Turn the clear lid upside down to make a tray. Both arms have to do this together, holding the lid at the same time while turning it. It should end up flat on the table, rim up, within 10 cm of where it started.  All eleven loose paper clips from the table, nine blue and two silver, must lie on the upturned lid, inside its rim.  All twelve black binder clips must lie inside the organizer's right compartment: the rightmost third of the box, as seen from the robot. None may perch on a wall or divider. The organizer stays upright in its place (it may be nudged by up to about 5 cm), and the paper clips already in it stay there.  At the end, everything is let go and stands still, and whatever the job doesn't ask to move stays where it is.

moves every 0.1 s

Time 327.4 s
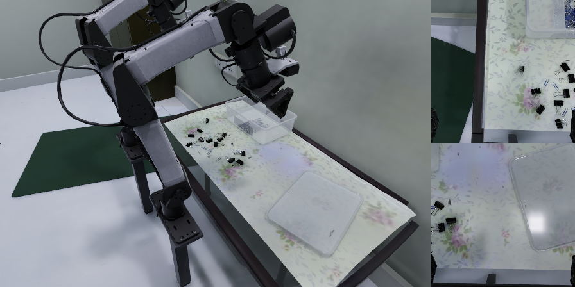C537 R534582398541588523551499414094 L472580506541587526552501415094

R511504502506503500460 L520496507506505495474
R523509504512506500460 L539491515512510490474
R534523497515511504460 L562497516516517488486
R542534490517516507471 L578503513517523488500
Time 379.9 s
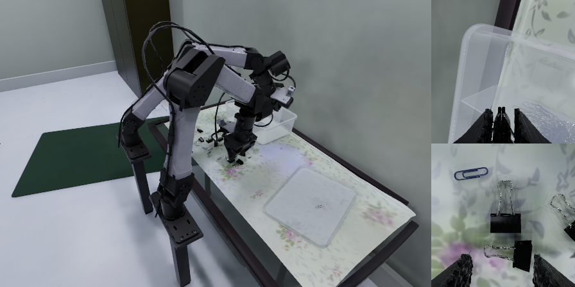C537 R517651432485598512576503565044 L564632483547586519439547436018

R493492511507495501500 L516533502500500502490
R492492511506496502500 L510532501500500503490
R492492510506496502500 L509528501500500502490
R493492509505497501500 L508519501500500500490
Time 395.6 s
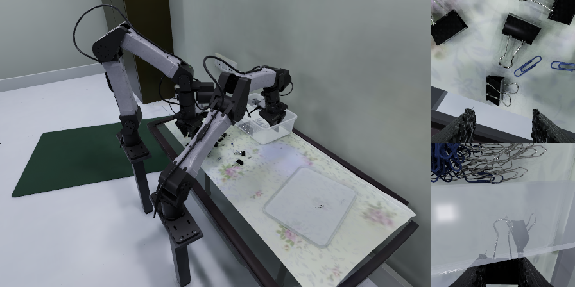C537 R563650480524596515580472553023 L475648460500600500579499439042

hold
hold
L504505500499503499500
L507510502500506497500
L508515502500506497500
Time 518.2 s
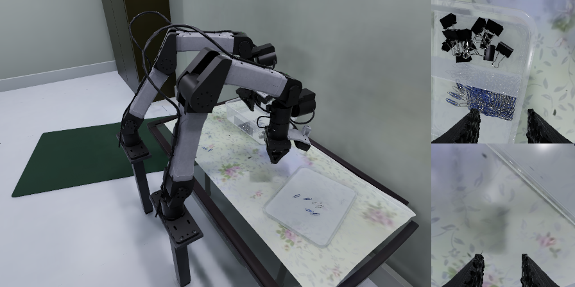C537 R543636413501600500501500400028 L534623473523597504428520433035

R445506569501465499500 L425494533491450503500
R446511568502465499500 L429494542492443500500
R448513568502465499500 L432494544494440498500
R449517568502465499500 L434496543495439498500
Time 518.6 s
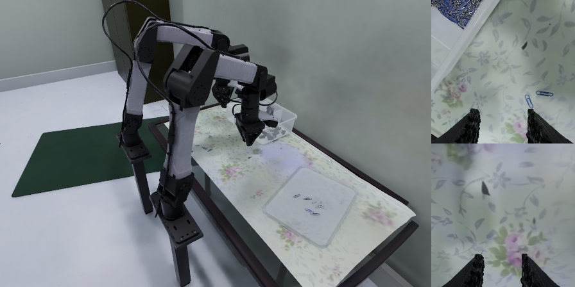C537 R525636435502600502540501408028 L507626486510599505473507404035

R448521568501465500500 L434497543495439498500
R450526569500465500500 L435498543495441499500
R453528570500466500500 L434499543495442499500
R457526565500469500500 L440499538496447500500
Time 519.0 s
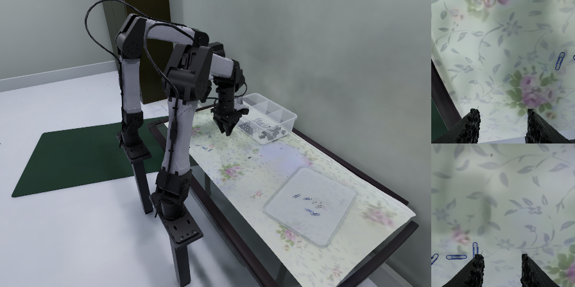C537 R507642457501600502571501429028 L484628503502600504534503406035

R461525559500472500500 L445500533496452500500
R468523549501477500500 L456499525497461499500
R472522541500480500500 L461498519496468500500
R480519531500486500500 L473496512497477499500
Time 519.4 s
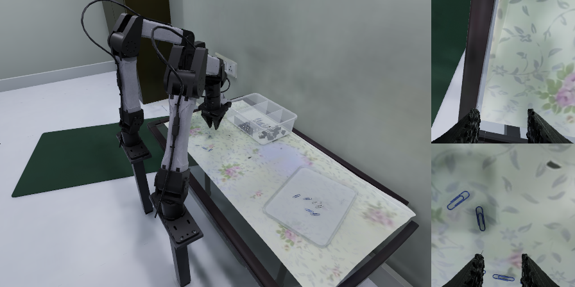C537 R498645471502600504585501447028 L469631513499600502567502426035

R484518525500489500500 L481494507498483498500
R490516514499493500500 L490494499498490498500
R494515507499496501500 L496494495498495498500
R497514504498497501500 L499493493499497498500
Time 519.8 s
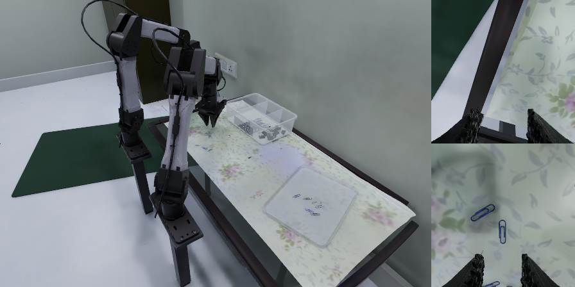C537 R494646476502600505588501453028 L464631517498600501576502435035

R497514503 L500493493499498498500
R497514503 L500493493
R497515502 L500493494
R497513502 L500493494
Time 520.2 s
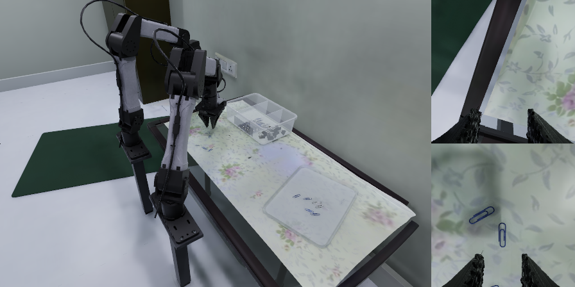C537 R494648476501600503589500454028 L464630516499600500577501436035

R498507503 L500495496
R498501504 L500498497
R499498504
R500499503
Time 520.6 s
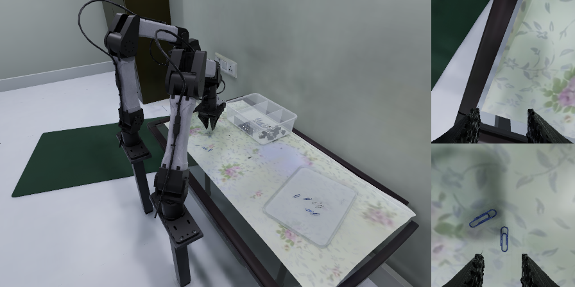C537 R494650477501600503589500455028 L464629515500600500578500437035

hold
hold
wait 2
R500508499
R500517499499501500500
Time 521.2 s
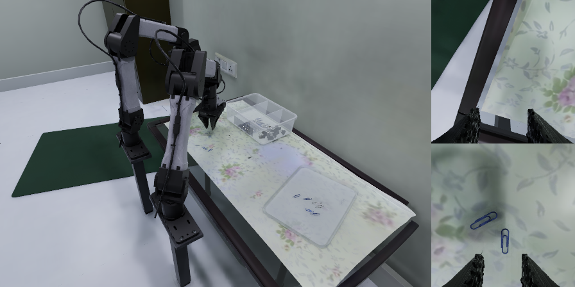C537 R494650478501600504589501455028 L464629515500600500578500437035

R500524496497501500500
R498531491494501501500
R497531487493501502500
R497526486493501502500
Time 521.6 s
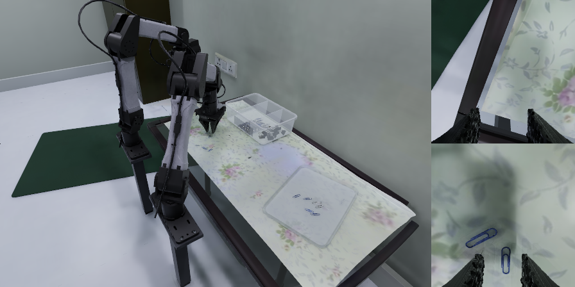C537 R494655478501600503589500455028 L464629515500600500578500437035

R497518488495501501500
R498512490496501501500
R498510490496501501500
R498510489496501501500
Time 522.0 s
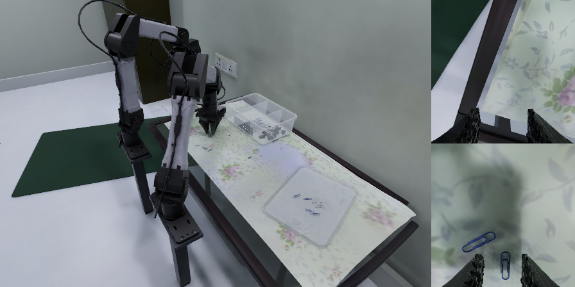C537 R494657478501600502589500455028 L464629515500600500578500437035

R498510489496501501500
R498510489496501501500
R498508491496501501500
R499505494
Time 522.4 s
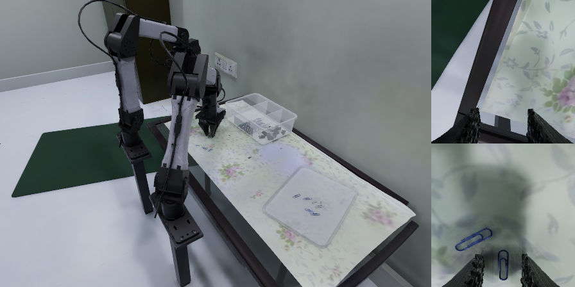C537 R494659476501600500589500455028 L464629515500600500578500437035

R499503496
R499502496
R499502497
R499502497499500500471
R499502496499500500471
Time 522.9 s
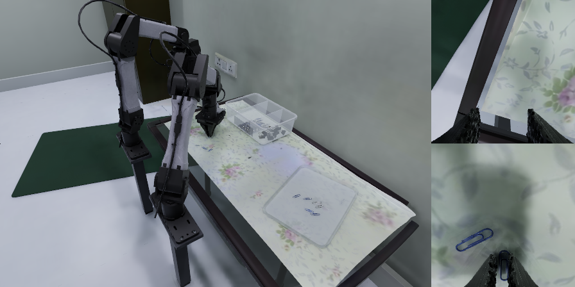C537 R494659476500600500589500455008 L464629515500600500578500437035

R499502497499500500489
R500502496498501500495
R500502496498500500495
R500502496498500500495
R500502496
R500502496
R500502496
R500502496
R498492487494501501495
R495482477490501502495
R500461487495502501495
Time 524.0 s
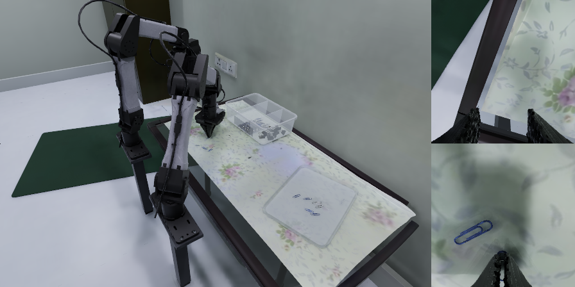C537 R493658474499600496589499455005 L464629515500600500578500437035

R506441501503503499495
R525437487507510498495
R541442461507517497495
R554451433503522498495
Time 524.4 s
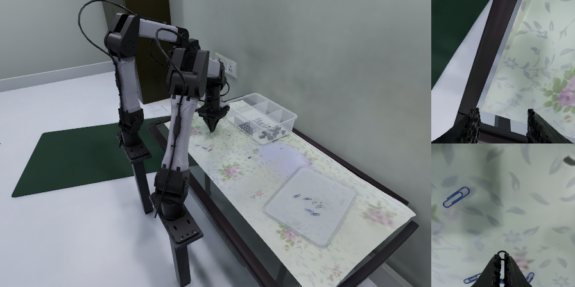C537 R499647467499600498585500448005 L464629515500600500578500437035

R559461423501525499495
R557470425501524499495
R552475426501523499495
R552477428502522498495
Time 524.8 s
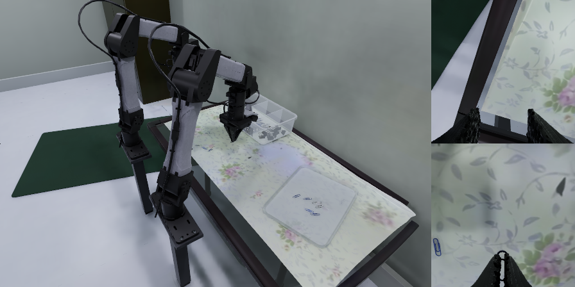C537 R518642442497600497566499425005 L464629515500600500578500437035

R552479428503521497495
R553482429503521497495
R553485429502520497495
R553489430502520496495
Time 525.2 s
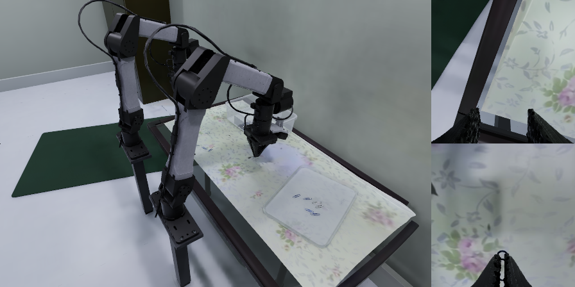C537 R536641418496600498542500409005 L464629515500600500578500437035

R552492430502520496495
R553495431501521496495
R557499433501521496495
R562502441501519493495
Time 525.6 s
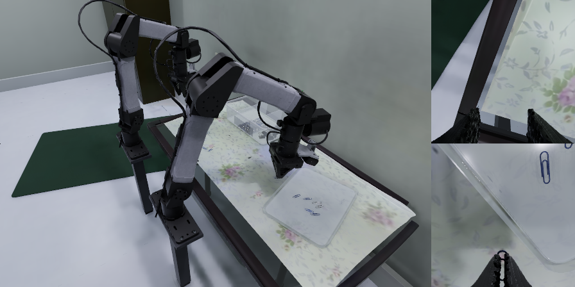C537 R551643394495600499515500401005 L464629515500600500578500437035

R564504446501517490495
R548511462501511491495
R534518474500507494495
R518518487500502497495
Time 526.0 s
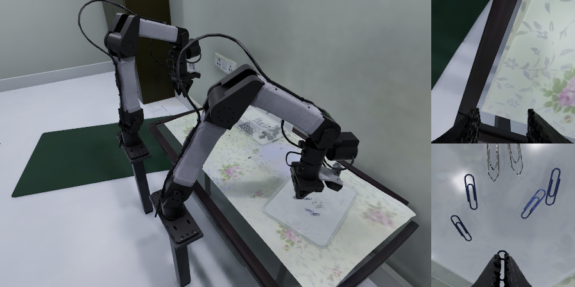C537 R562651381497600500500500400005 L464629515500600500578500437035

R509515493500500498495
R507506496
R505500497
R507497497500499497495
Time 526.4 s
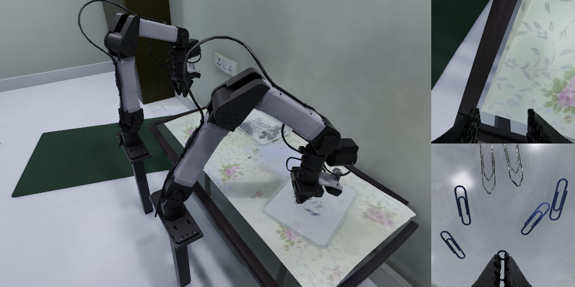C537 R562654381497600500500500400005 L464629515500600500578500437036

R506497497
R505497497
R505497497
R504497497
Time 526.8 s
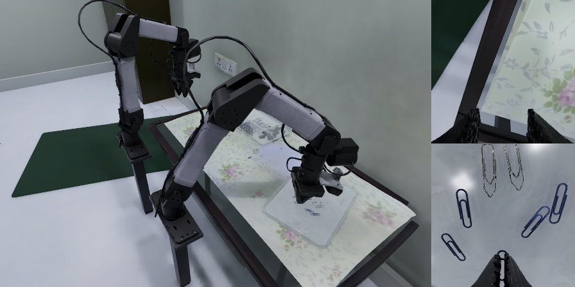C537 R563654381498600500501500400005 L464629515500600500578500437036

R503497497
R503497497
R503497498
R502497499
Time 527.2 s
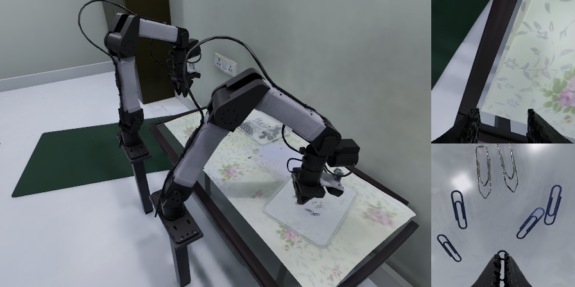C537 R563654380498600500501500400005 L464629515500600500578500437036

R502497500
R502497500
R502497500
R502497500
R502497500
R502497500
R502497500
R502497500
R502497500
R502498500
R501498500
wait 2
R493490499500499503524
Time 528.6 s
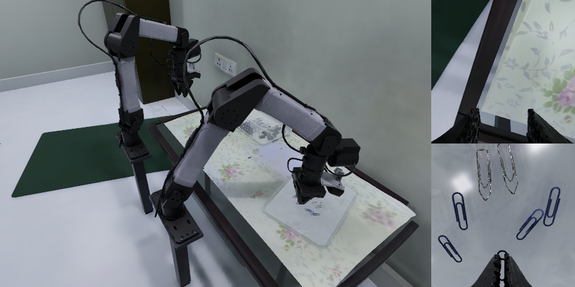C537 R563654380498600500501500400005 L464629515500600500578500437036

R485481499499497506524
R489466505500488503518
R492454511500480498500
R472458529500466498500
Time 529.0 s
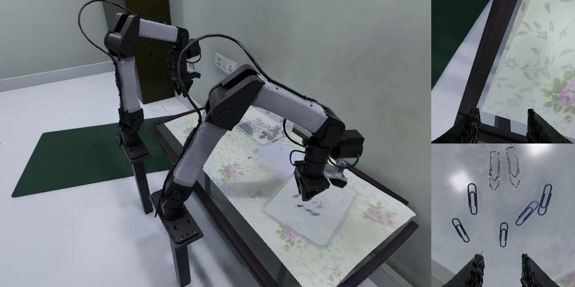C537 R564647381499600500508500400028 L464629515500600500578500437036

R449468547500454500500
R429483561498445504500
R421496562497442506500
R425502558497442506500
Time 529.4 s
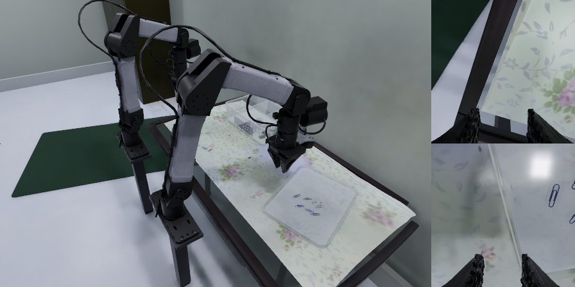C537 R547636402504600501561499421028 L464629515500600500578500437036

R428504555497442504500
R430507555497442503500
R430510555497442502500
R433515555498442501500
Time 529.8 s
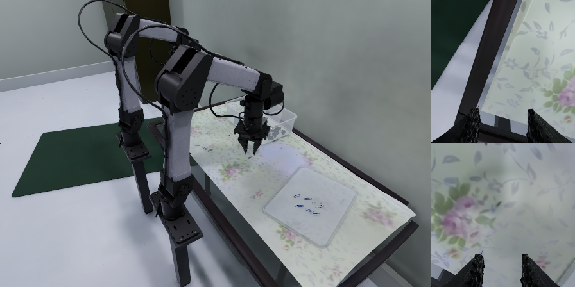C537 R526637422502600501596499471028 L464629515500600500578500437036

R435518554499442500500
R437520552499444500500
R438523551498446501500
R444527545497451501500
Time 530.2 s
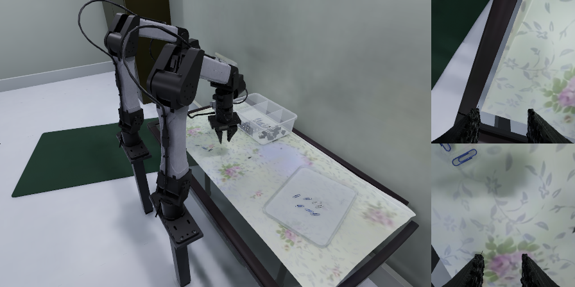C537 R505641441502600503595498530028 L464629515500600500578500437036

R449530540495456502500
R461523536497464501500
R468517533499470500500
R476514523499479500500
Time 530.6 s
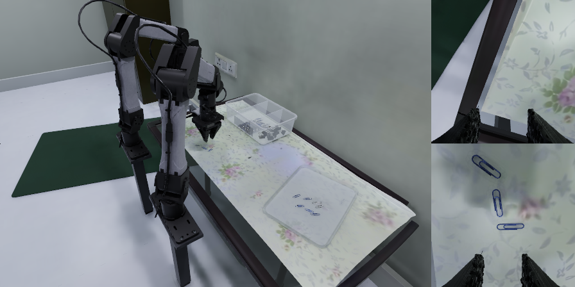C537 R492646453501600501578499563028 L464629515500600500578500437036

R480513516498484501500
R488512508497491501500
R493510503497494501500
R495509500497497501500
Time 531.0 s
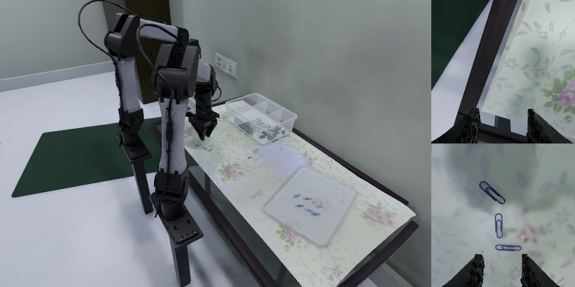C537 R489647456501600501572499569028 L464629515500600500578500437036

R495509499497497501500
R495509499497498501500
R495509499497498501500
R495508499498498501500
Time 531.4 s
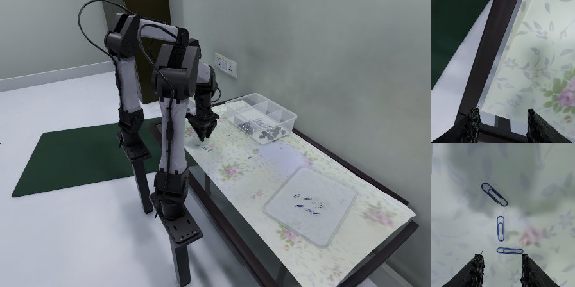C537 R489648456500600500571500570028 L464629515500600500578500437036

R497505499
R498502499
R499502499
R499502498
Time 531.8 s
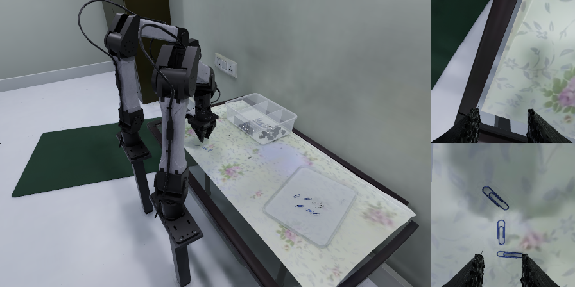C537 R489649456500600500571500571028 L464629515500600500578500437036

R499502498
R499502498
R499502497
R499502497
R499502497
R499502497
R500501497
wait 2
